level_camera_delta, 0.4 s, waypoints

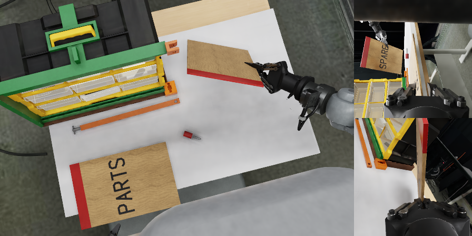R 201 1066 388, -71 45 53, 18 -62 76, 4. L -175 1193 -72, 49 17 85, -9 98 -15, 26. Camera 1197, 0 98 21, 100 0 0

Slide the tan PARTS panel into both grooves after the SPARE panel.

R488475531476481497496 L500501498500500500502
